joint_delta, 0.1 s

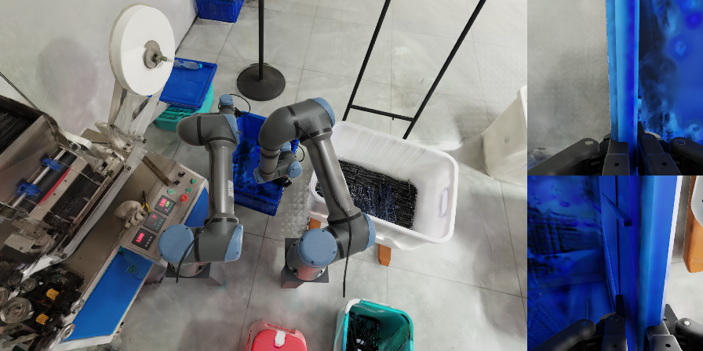R joints -67 -157 -108 -22 95 40, 453 -148 371, -29 -3 -96, -30 -94 13, 12. L joints -85 -173 -52 -51 90 22, 778 157 373, -10 -2 -99, -30 -95 5, 6. Camera -197 -46 1778, 46 0 -89, 3 -100 2

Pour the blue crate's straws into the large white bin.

R503476515512502502488 L500478516503500502495
